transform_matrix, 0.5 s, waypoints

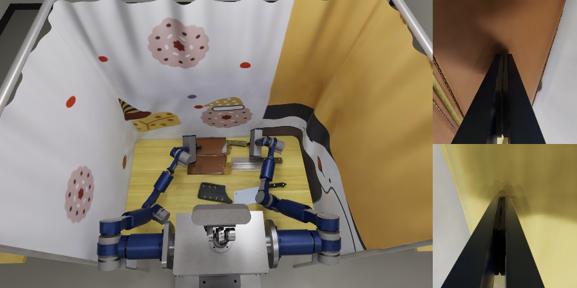R 619 -207 20, 43 13 -89, -90 8 -42, 0. L 604 99 25, 50 -35 -79, 84 1 54, 0. Camera -112 21 1369, 48 -2 -88, -3 -100 1
right matrix: -0.017 -0.903 0.430 0.619 -0.988 0.081 0.131 -0.207 -0.153 -0.423 -0.893 0.020; gripper: 0.000
left matrix: 0.183 0.844 0.504 0.604 0.937 0.007 -0.350 0.099 -0.299 0.536 -0.790 0.025; gripper: 0.000

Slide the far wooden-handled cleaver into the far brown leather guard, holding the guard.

right matrix: -0.018 -0.903 0.429 0.621 -0.988 0.082 0.131 -0.192 -0.153 -0.421 -0.894 0.020
left matrix: 0.175 0.853 0.492 0.603 0.939 0.006 -0.344 0.099 -0.296 0.522 -0.800 0.023
